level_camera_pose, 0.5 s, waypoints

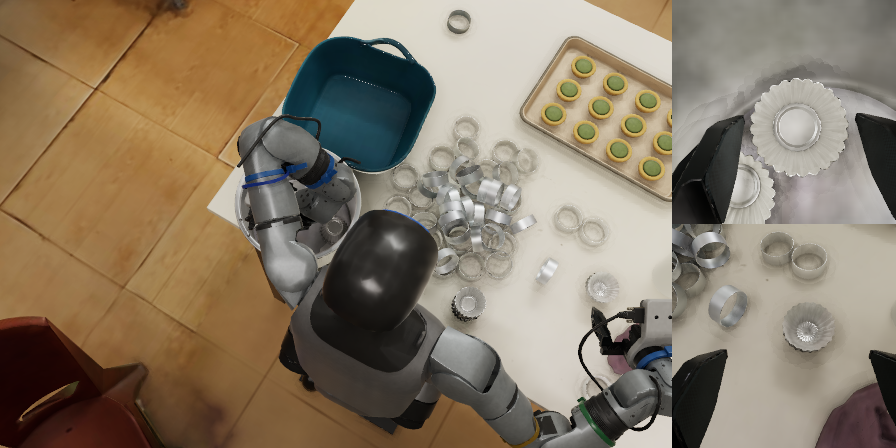R 457 1065 219, -5 62 78, 100 7 1, 82. L -126 1139 410, -59 79 16, 27 0 96, 63. Camera 1183, 0 94 33, 100 0 0
R614766305495562578600507501082 L469785352441579516527500596063

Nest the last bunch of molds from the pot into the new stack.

L468789352441579516527501596064
